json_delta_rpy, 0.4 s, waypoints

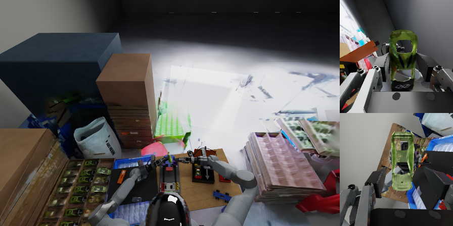R 514 -41 330, 2 100 1, 33 1 -94, 67. L 531 12 338, 36 -88 30, -38 15 91, 47. Camera -68 -8 1436, 71 1 -71, 1 -100 0

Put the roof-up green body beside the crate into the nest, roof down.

{"right": {"position": {"x": -1.2, "y": 26.4, "z": 2.6}, "rotation": {"roll": 0.2, "pitch": -0.1, "yaw": 0.3}}, "left": {"rotation": {"roll": 0.1, "pitch": 0.0, "yaw": 0.0}, "grip": 0.36}}
